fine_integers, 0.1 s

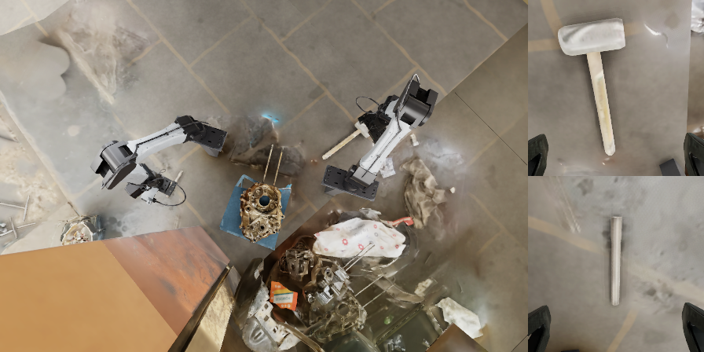R 237 -448 155, 6 0 -100, -13 -99 -1, 98. L -290 369 185, 1 0 -100, 63 78 0, 98. Camera 217 33 1542, -12 -4 -99, -32 95 0
23696,-44835,15527,-31282,2075,-1010,9820,-29038,36853,18494,10482,29533,-23,9820

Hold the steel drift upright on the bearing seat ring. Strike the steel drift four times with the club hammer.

23412,-45109,14497,-31400,1922,-1114,9820,-31518,34811,15077,9718,30455,204,9820
